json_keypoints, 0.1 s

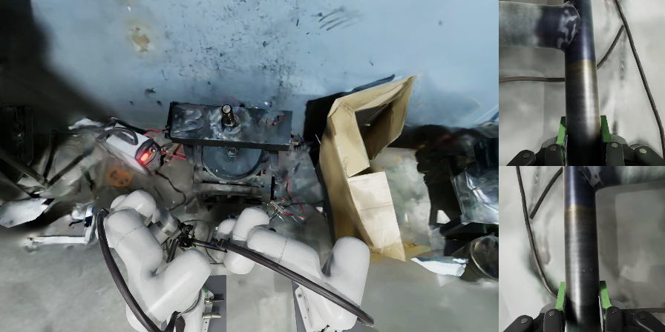R 253 76 34, -3 53 -85, 96 -23 -17, 33. L 310 310 36, -31 -51 -80, -95 24 21, 33. Camera -99 42 1668, 48 -3 -88, -4 -100 1
{"right": {"points": [255.8, 12.9, 135.7, 227.3, 82.5, 38.5, 278.1, 70.3, 29.3]}, "left": {"points": [347.2, 371.9, 131.9, 285.1, 316.9, 41.2, 335.6, 304.0, 30.1]}}

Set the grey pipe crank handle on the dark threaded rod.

{"right": {"points": [256.3, 10.9, 206.7, 240.8, 76.3, 106.8, 260.3, 71.6, 102.8]}, "left": {"points": [344.4, 372.8, 199.8, 295.9, 312.1, 107.8, 314.8, 307.5, 103.0]}}
